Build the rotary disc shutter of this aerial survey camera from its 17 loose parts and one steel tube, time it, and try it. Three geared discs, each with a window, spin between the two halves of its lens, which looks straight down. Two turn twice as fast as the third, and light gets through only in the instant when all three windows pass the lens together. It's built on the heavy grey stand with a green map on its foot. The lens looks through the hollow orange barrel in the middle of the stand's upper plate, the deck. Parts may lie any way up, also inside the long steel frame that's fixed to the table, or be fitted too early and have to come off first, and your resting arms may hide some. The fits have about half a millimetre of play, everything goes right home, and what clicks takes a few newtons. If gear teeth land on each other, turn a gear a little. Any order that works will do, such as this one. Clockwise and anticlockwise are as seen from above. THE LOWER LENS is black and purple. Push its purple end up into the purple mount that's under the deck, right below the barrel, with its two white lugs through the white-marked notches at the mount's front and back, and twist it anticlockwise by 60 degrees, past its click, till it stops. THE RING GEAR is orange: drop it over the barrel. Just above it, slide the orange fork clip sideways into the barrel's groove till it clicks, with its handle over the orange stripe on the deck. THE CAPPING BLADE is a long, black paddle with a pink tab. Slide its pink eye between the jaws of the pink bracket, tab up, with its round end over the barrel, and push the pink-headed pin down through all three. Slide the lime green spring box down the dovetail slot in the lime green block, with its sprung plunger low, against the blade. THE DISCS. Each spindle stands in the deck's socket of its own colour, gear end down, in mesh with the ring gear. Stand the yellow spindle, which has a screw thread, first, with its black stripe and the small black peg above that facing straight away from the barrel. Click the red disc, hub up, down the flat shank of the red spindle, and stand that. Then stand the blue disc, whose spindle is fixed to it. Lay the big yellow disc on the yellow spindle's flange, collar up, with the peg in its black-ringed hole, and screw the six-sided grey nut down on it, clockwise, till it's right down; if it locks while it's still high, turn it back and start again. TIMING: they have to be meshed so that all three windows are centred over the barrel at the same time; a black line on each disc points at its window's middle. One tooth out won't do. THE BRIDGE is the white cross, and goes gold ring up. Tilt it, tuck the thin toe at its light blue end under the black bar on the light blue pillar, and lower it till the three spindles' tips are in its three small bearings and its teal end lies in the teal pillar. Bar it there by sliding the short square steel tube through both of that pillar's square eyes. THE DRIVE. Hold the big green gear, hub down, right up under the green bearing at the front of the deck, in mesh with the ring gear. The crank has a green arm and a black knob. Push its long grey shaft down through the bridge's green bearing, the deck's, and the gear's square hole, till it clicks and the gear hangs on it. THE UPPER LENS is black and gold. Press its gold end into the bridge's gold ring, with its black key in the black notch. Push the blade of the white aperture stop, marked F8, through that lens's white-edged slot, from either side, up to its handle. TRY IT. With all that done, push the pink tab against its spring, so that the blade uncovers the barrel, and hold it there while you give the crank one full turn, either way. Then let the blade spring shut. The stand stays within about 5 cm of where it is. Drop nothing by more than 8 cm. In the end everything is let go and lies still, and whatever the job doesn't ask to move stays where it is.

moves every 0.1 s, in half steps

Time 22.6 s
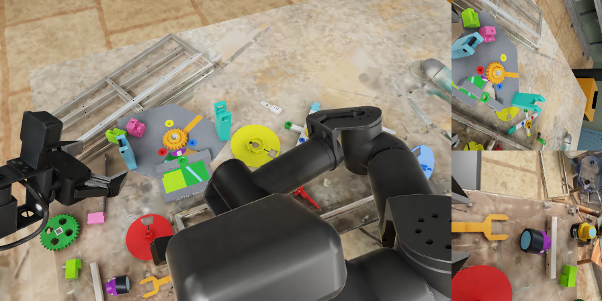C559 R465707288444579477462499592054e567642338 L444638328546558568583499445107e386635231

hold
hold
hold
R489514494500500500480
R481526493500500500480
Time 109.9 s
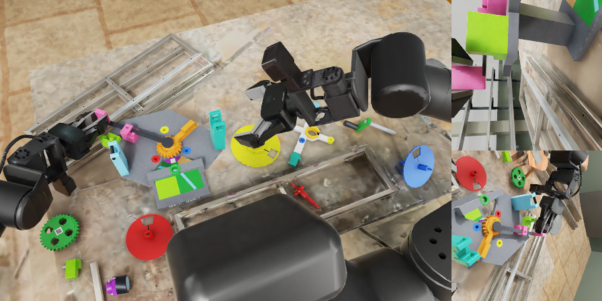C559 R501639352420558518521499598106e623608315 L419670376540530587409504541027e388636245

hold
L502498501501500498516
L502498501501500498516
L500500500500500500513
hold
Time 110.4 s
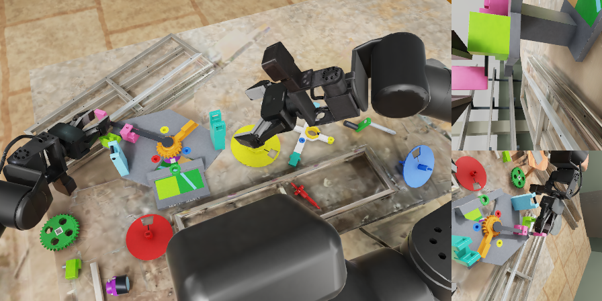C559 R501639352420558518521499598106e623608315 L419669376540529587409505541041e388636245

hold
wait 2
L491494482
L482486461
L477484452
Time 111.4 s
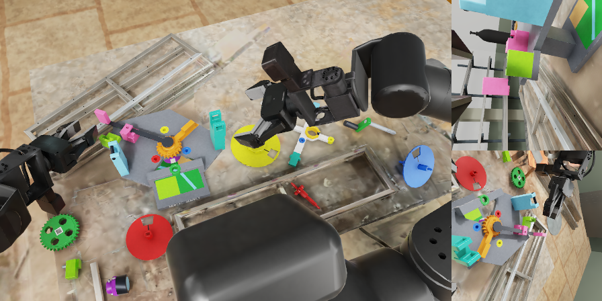C559 R501639352420558518521499598106e623608315 L418658360533535588405512530042e384626231

L542412441482478491500
L541426442482478491500
L541432447482478491500
L542452450480476490500
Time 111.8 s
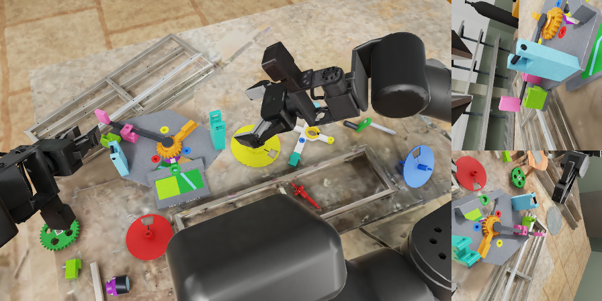C559 R501639352420558518521499598106e623608315 L426645348520547586403523510042e383619226

L543460452482474491500
L542478454480476490500
L542486459480476490500
L543500464480476490500
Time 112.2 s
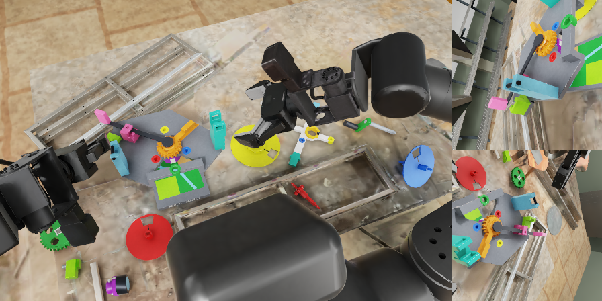C559 R501639352420558518521499598106e623608315 L434641338507559580406530486042e383618228

L547508466481476488500
L546522468480476487505
L546534468480476487505
L547544470480476487500
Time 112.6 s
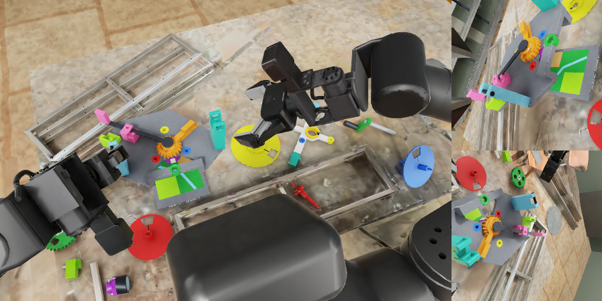C559 R501639352420558518521499598106e623608315 L442646332497570572414534463046e384623236

L550552469477476488500
L548556473477476488500e522562557
L549560476480478487500e528562555
L535542484487488491500
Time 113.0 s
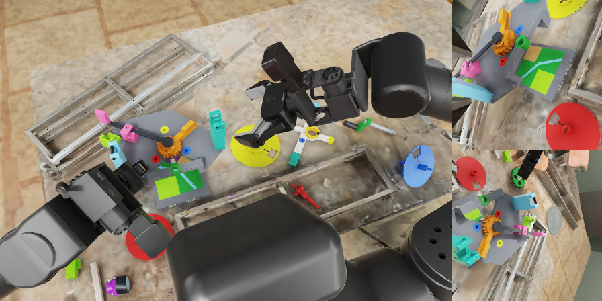C559 R501639352420558518521499598106e623608315 L450656327492580560424534444046e388634246

L533544483486488493500
L533552483482480491500
L535548484485486490500
L532548487484484492500e520518535
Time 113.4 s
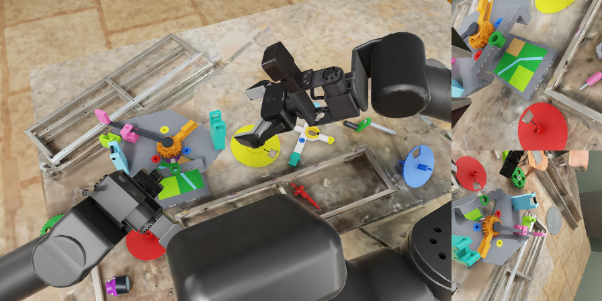C559 R501639352420558518521499598106e623608315 L456665324490586551434532433046e393641253

L534558486482480491500e525518542
L531548489485486494500
L532550487485484494500
L536558487484480492500
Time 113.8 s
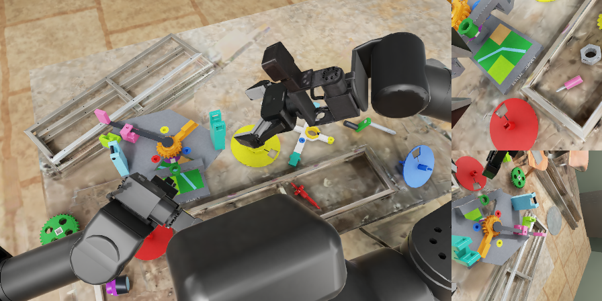C559 R501639352420558518521499598106e623608315 L463675322489591540445528421046e398645261

L533552488484484492500
L530548491485484494500e520478553
L537554490483480493500e530482560
L531546492487486495500
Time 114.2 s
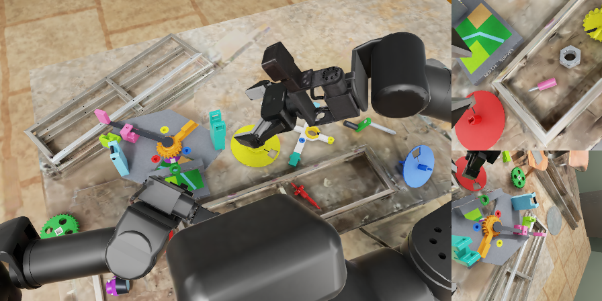C559 R501639352420558518521499598106e623608315 L470685320491595528458522412046e403643271

L535546489485484494500
L540554487481478493500e542508544
L535544489485486494500
L534538491486486493500
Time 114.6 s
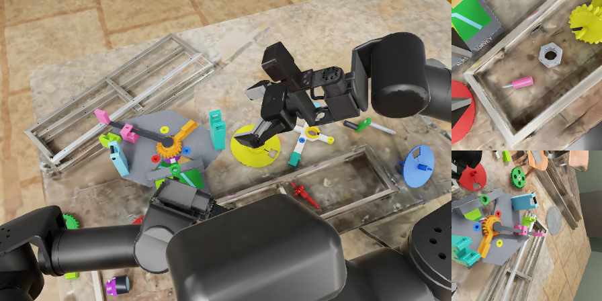C559 R501639352420558518521499598106e623608315 L478694318493598517470514406046e410645278

L537538490486482493500e538506531
L537536490485484494500e536498535
L519518498492492498500
L514514498495492497500
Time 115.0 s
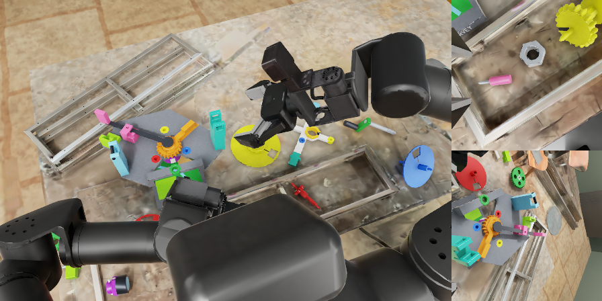C559 R501639352420558518521499598106e623608315 L484700317496600508479507402046e417646282

L519516494493490496500
L522516493493490496500e520490522
L516512495493492496500e515482523
L511506501496496498500
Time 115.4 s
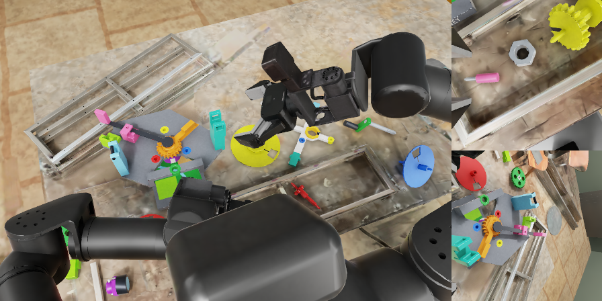C559 R501639352420558518521499598106e623608315 L487703316498600503485503401046e420646285

L512506499496496498500
L513510498496494498500
L513510498496494498500
L509508496496496498500e510492512
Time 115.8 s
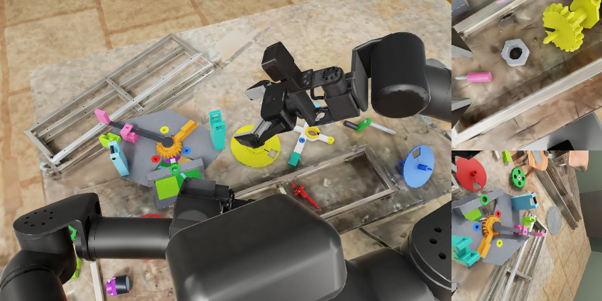C559 R501639352420558518521499598106e623608315 L490705315499600501489501401046e422647286

L504504497e503488511
L501496503
hold
hold
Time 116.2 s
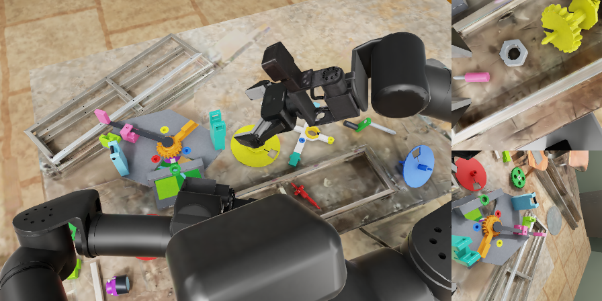C559 R501639352420558518521499598106e623608315 L490704315500600501489501401046e422645287

hold
hold
hold
hold
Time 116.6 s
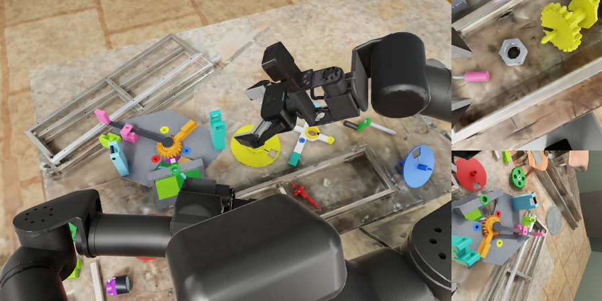C559 R501639352420558518521499598106e623608315 L490705315500600500489500401046e422646287

hold
L499520502497496501488
L498534504497492501488
L500528500497494501492
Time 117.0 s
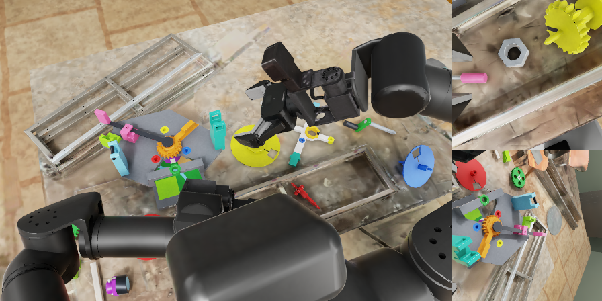C559 R501639352420558518521499598106e623608315 L490708316499600500492500400037e423647286

L503524499
L502524501
L501520498
L501516498
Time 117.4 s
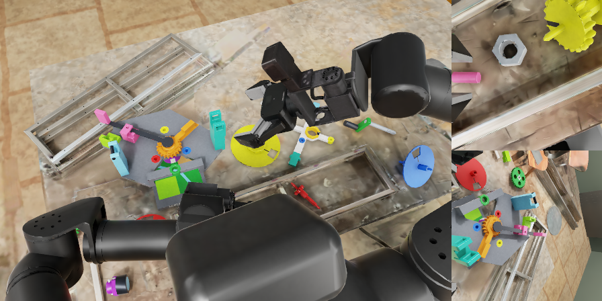C559 R501639352420558518521499598106e623608315 L490713315499600499493499400035e424650285

L500516500
L500516500
L500514500
L499508502
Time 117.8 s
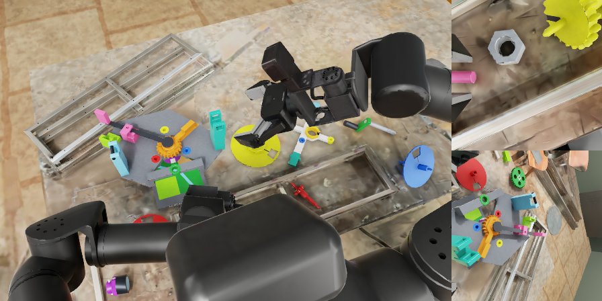C559 R501639352420558518521499598106e623608315 L490716315499600499492499400035e424652284

L499508502
L499508502
L500506500500500500465
L499502502501500498465
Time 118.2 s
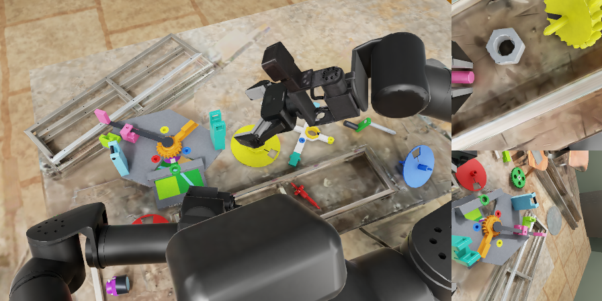C559 R501639352420558518521499598106e623608315 L490717315499600499493499400018e425653283

L499500502501500498478
L500500500500500500488
L501500498500500500488
L500500500500500500488
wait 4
L501474498
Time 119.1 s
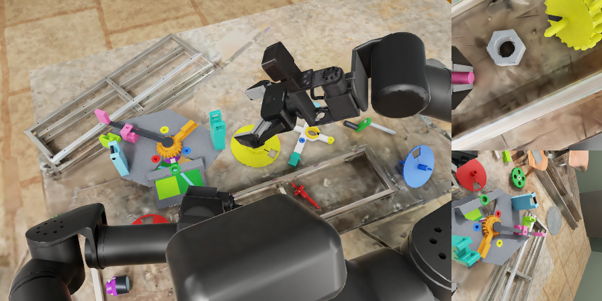C559 R501639352420558518521499598106e623608315 L490716315499600499493499400014e423653282

L500450500
L489422512507496486490
L475406518511490470490
L463398524511486465490
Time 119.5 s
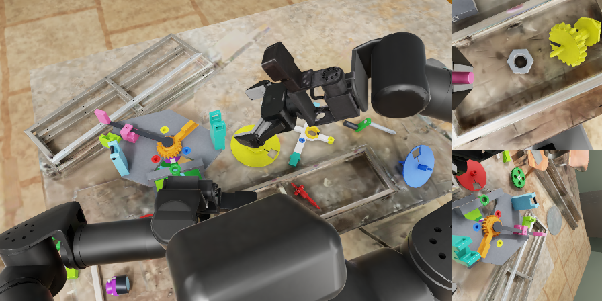C559 R501639352420558518521499598106e623608315 L486700317512599503497503400014e415649279

L462396525511486465490
L458396532511486465490
L453398539511486465490e451498438
L447402545511484465490e461500441
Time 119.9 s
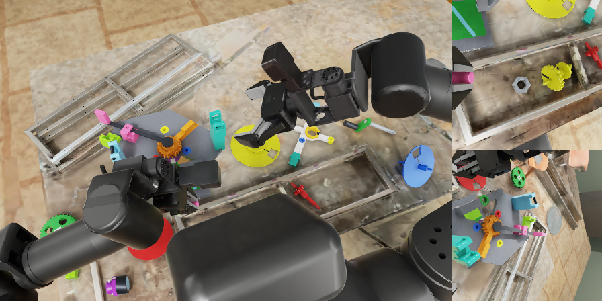C559 R501639352420558518521499598106e623608315 L478680324536593512508509401014e405650266

L442404551513484466490
L439414556512484464490
L435420561512482464490
L433432564511482465490
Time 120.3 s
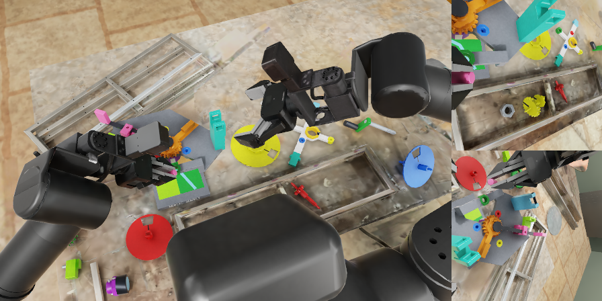C559 R501639352420558518521499598106e623608315 L466663335556580523521514403014e402653258

L434438567511484465490e502512483
L441452562509486466490e505512491
L445464555508486472490
L456476545506488476490
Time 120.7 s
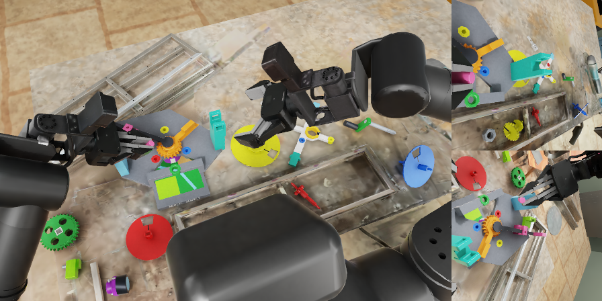C559 R501639352420558518521499598106e623608315 L455654346569564533532514406014e403656256

L458480546507490474490
L454482553508488471490
L462488543507490479490
L463494541506490476490
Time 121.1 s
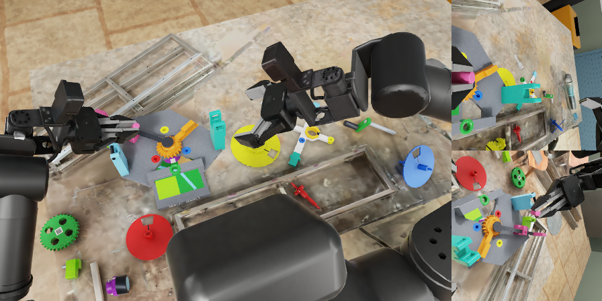C559 R501639352420558518521499598106e623608315 L447651355577549541541513409014e407659257

L458496550509488469490
L468502535505490478490
L472508533505490478490
L468508540510488472490
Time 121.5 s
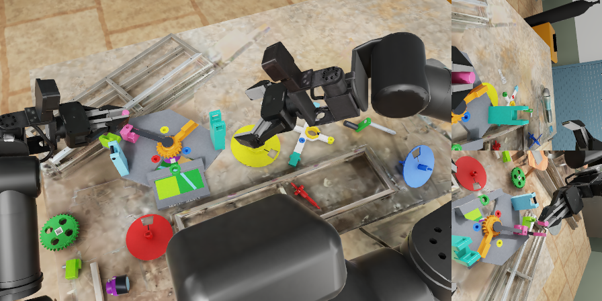C559 R501639352420558518521499598106e623608315 L440651363581532549549510413014e411663259

L475514527505490478490
L483518520504492479490
L484518523507492477490
L483526520504492475490
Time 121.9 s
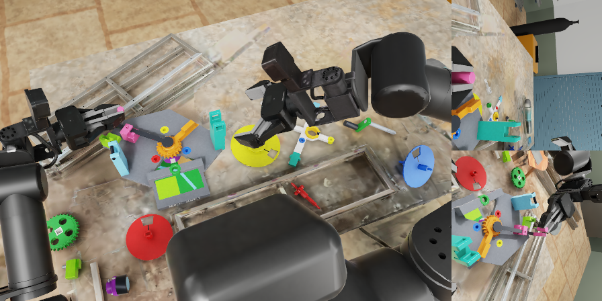C559 R501639352420558518521499598106e623608315 L437655368582517555555505417014e417667259

L490514511503494486490
L495512506503494490490
L497514505504494488490
L498518504502496488490
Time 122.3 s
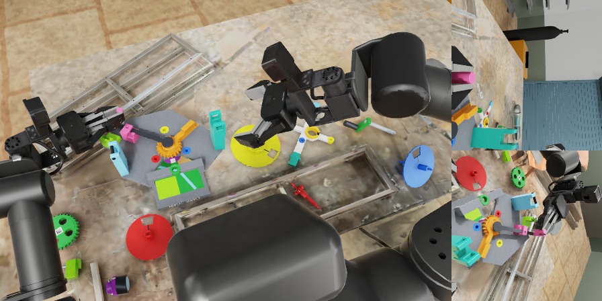C559 R501639352420558518521499598106e623608315 L436658369581509558558502419014e420669259

L496516503501496489490
L495512504503496490490
L496512503503496490490e502504492
L496512503503496490490e498504490
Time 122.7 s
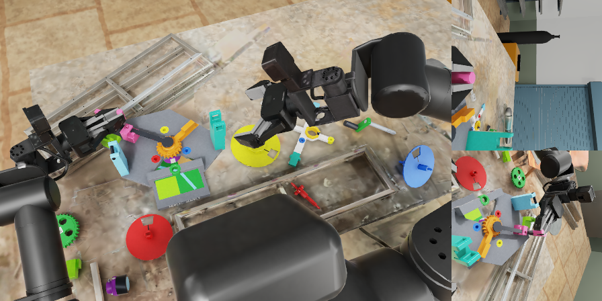C559 R501639352420558518521499598106e623608315 L435660370580502560560500420014e422671258

L499512502
L501506503
hold
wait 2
L503502504
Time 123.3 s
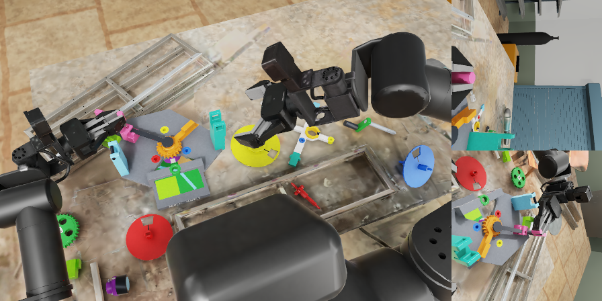C559 R501639352420558518521499598106e623608315 L435662370579501561561499421014e422671257

L503504506499496502490
L503508506
L502510501
L500512500
